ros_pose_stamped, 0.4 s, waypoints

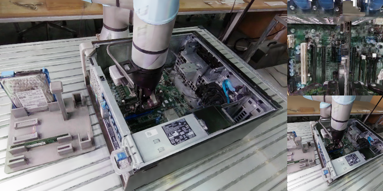R 455 -76 88, 0 6 -100, -100 -4 0, 16. Camera 723 -266 494, -55 38 -74, 42 89 16
pose: {position: {x: 0.4555, y: -0.0765, z: 0.0875}, orientation: {x: -0.721, y: 0.692, z: 0.023, w: 0.022}}
gripper: {position: 0.0156}

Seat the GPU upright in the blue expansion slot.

pose: {position: {x: 0.4548, y: -0.0772, z: 0.0792}, orientation: {x: -0.721, y: 0.692, z: 0.023, w: 0.021}}
gripper: {position: 0.0000}
